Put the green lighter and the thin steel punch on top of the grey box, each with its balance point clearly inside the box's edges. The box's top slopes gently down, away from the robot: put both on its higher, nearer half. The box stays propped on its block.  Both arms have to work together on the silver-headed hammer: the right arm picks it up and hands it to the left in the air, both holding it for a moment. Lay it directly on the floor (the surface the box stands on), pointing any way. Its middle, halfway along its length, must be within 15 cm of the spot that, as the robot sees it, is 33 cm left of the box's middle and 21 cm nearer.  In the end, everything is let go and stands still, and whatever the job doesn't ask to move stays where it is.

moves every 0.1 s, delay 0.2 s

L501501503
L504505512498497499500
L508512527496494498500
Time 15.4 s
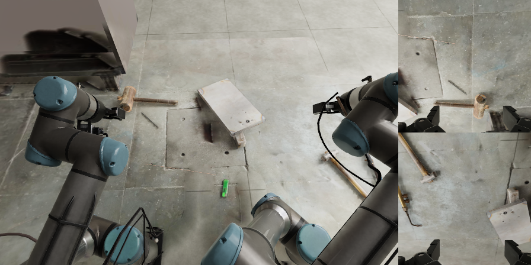C558 R606663368502588548400502501088 L421668369498589545400497501088

L512521544494490496500
L516532562491486494500
L519547578489482493500
L521563591487479492500
L521581601486476492500
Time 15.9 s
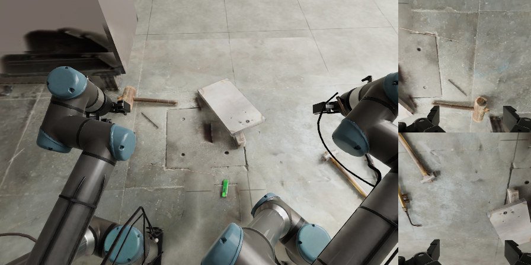C558 R606663368502588548400502501088 L425674381497592539400500492088

L516568579489481494500
L513582581488479494500
L511597582487477494500
L508580564490482495500
L506597567488479495500
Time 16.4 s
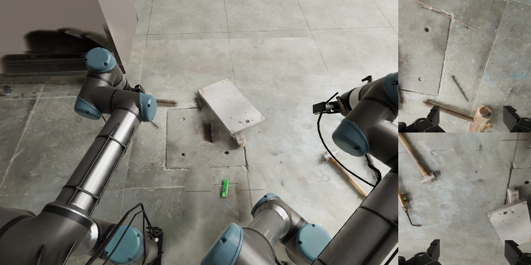C558 R606663368502588548400502501088 L429696407497597526405505470088

L504611565488478495500
L502591550490482496500
L500604549489481496500
L498611544489480497500
L496618540489480497500
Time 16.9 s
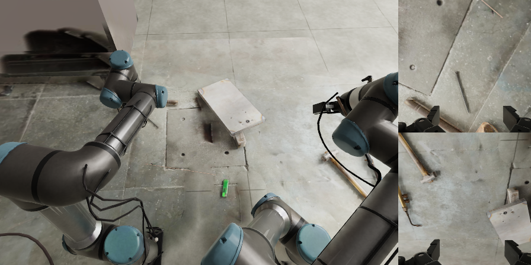C558 R606663368502588548400502501088 L431725426498599513414505450088

L495617534489480497500
L494603526491483498500
L495580517493487498500
L496553510495491499500
L498531506497495499500
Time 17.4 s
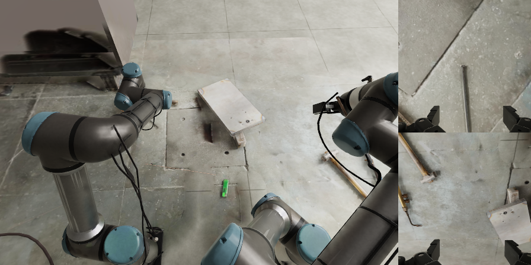C558 R606663368502588548400502501088 L430758436499600502425501434088

L499516503499497500500
L499507502
L499503501
hold
hold
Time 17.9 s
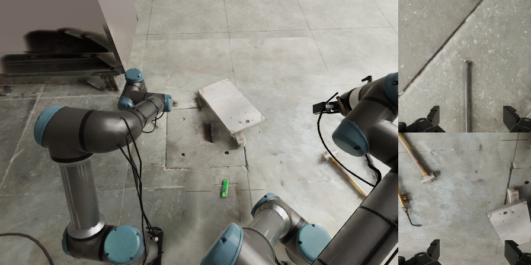C558 R606663368502588548400502501088 L429766437500600500428500431088

hold
hold
hold
L499504502500501500460
L497507505500501500460
L497509505500501500460
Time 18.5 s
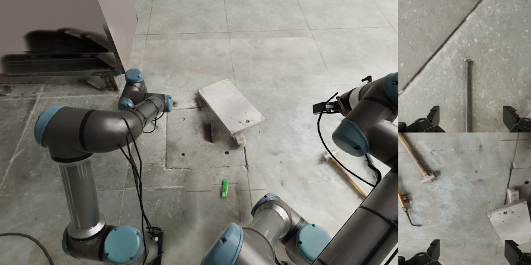C558 R606663368502588548400502501088 L429766438500600500428500430088

L498510505
L499508504500500500460
L500507503500500500464
L500504502500500500460
L500503502500500500460
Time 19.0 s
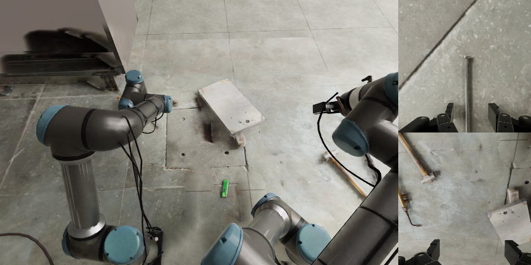C558 R606663368502588548400502501088 L428769438499600500428500431048

L500501501500500500460
L501500501500500499464
L500500501500500500477
L500499500500500500490
L503494500500500500493
